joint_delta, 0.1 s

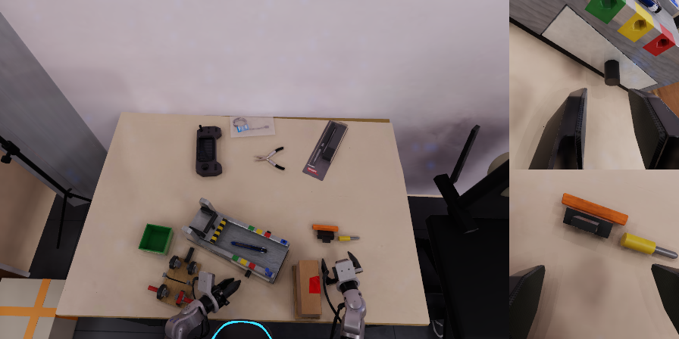R joints -8 -34 -16 -1 14 23 28, 336 -270 42, 89 18 -41, 27 -95 17, 82. L joints 1 15 5 -31 -60 57 -2, 245 54 42, 66 -66 -37, -27 -66 70, 31. Camera 67 -24 1099, 48 3 -88, 5 -100 -1

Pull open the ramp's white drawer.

L497494494500498503502499
